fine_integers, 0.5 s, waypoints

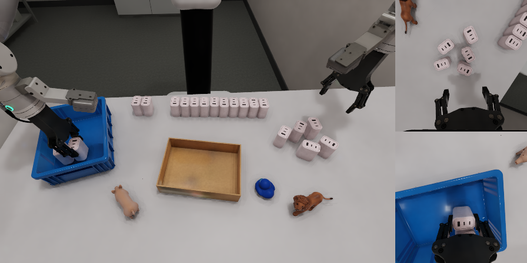R 542 -326 54, 4 18 -98, 99 13 7, 44. L 461 360 133, 9 -15 -99, -86 -51 0, 72. Camera 848 7 510, -61 -1 -79, 0 100 -2
54158,-32628,5381,-19997,-22910,-2566,4438,46056,36042,13325,26497,-15106,2274,7236

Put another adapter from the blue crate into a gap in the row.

52525,-30439,14495,-20100,-22758,-2544,3244,46043,36031,13322,26512,-15111,2272,7240
